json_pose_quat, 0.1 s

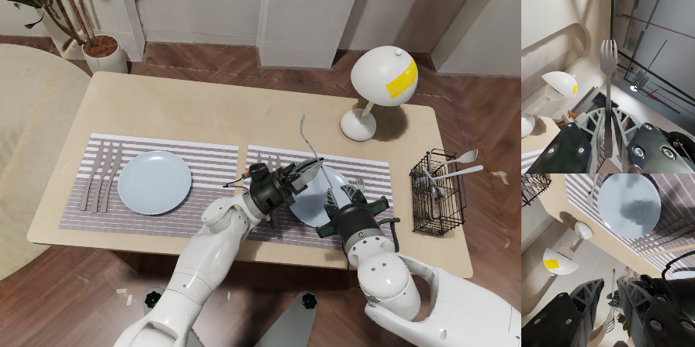R 458 -211 224, 88 9 -46, -32 84 -44, 27. L 507 -167 244, 39 -77 50, -81 -3 59, 9. Camera 148 9 849, 48 -7 -88, 1 -100 9
{"right": {"position": [0.458, -0.211, 0.224], "rotation": [0.508, -0.263, 0.813, -0.108], "gripper": 0.027}, "left": {"position": [0.507, -0.167, 0.244], "rotation": [0.692, 0.492, -0.090, 0.520], "gripper": 0.009}}

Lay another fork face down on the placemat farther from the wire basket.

{"right": {"position": [0.452, -0.220, 0.232], "rotation": [0.484, -0.230, 0.842, -0.060], "gripper": 0.028}, "left": {"position": [0.508, -0.151, 0.235], "rotation": [0.671, 0.533, -0.088, 0.509], "gripper": 0.000}}
